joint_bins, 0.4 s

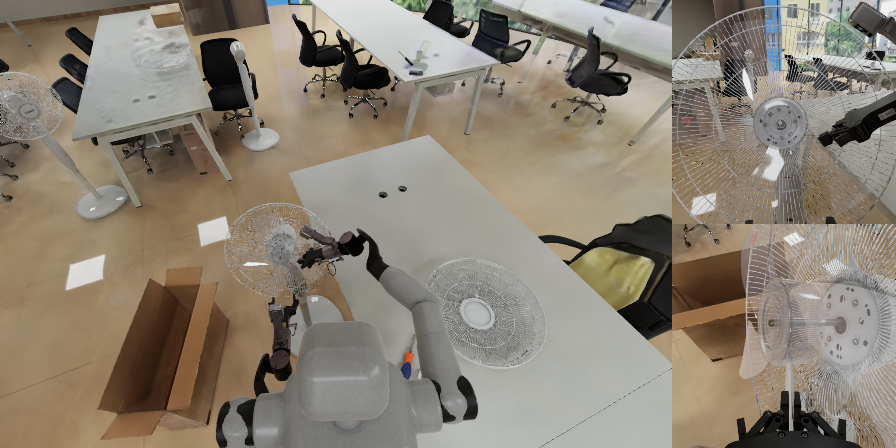R joints 67 9 -67 -49 42 27 44, 575 121 171, 18 81 -56, 96 -28 -10, 2. L joints 30 11 13 -127 -8 17 20, 418 188 156, 98 2 -21, 2 -100 0, 71. Camera -107 5 1189, 65 -3 -76, -9 -100 -3

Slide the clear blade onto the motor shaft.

130 125 127 136 127 124 131 0 128 128 128 128 128 128 128 255
